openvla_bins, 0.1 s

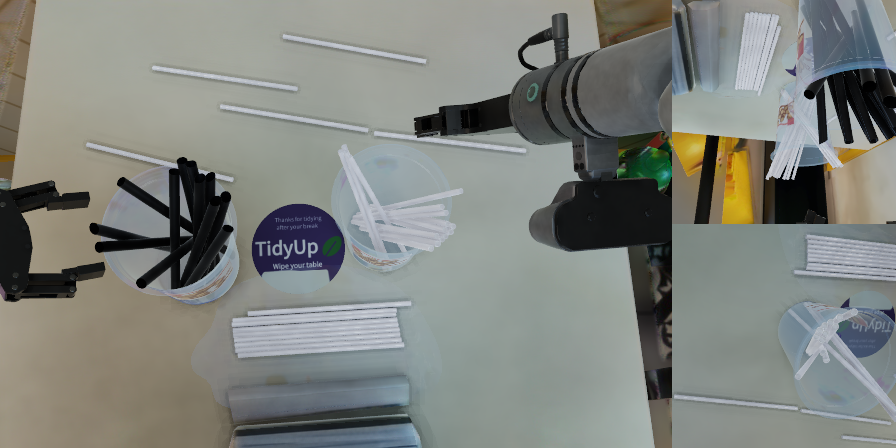R 115 -92 644, -29 -4 96, -95 8 -29, 60. L -216 11 574, 86 -13 49, -30 -91 28, 59. Camera 849, 0 -29 -96

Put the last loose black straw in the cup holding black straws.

done
